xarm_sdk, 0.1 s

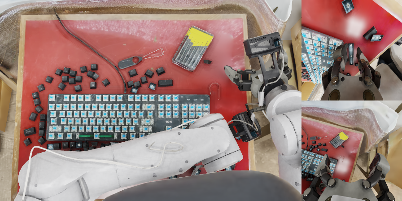R 452 -246 172, 78 11 -61, 15 -99 2, 121. L 261 -138 32, 1 -10 -100, -95 -30 2, 24. Camera 190 18 1005, 22 -2 -97, -11 -99 0
right.set_servo_cartesian([451.6, -245.9, 171.6, 178.4, -52.3, 10.0])
right.set_gripper_position(850)
left.set_servo_cartesian([260.8, -137.5, 32.1, 179.0, -5.4, -72.5])
left.set_gripper_position(168)

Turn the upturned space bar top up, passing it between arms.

left.set_servo_cartesian([264.3, -135.9, 27.3, 180.0, -5.2, -73.0])
left.set_gripper_position(161)
